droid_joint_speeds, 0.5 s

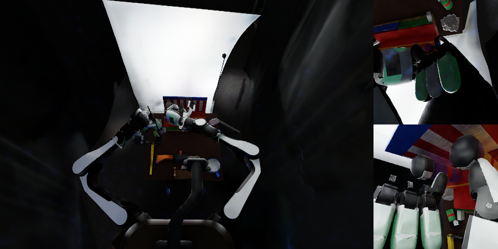R joints -13 -87 85 -85 15 -61, 605 29 171, 52 -4 -85, -9 -100 -1, 35, tips 45 102 69, 47 42 74, 21 76 6, 35 74 -11, 48 72 -25. L joints -22 -65 56 -145 -89 157, 430 118 241, 10 -78 -61, 74 47 -48, 44, tips 31 -105 74, 31 -35 77, 20 -73 13, 36 -71 1, 49 -73 -16. Camera -101 -20 1123, 54 0 -84, 0 -100 1

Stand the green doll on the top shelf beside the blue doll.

[0.17, 0.36, -0.38, -0.73, 0.01, 0.74, 0.55, 0.000, 0.000, 0.000, 0.000, 0.000, 0.000, 0.000, 0.000, 0.000, 0.000, 0.000, 0.000, 0.000, 0.000, 0.000, 0.31, 0.11, -0.43, 0.66, 0.09, -0.42, 0.49, 0.000, 0.000, 0.000, 0.000, 0.000, 0.000, 0.000, 0.000, 0.000, 0.000, 0.000, 0.000, 0.000, 0.000, 0.000]
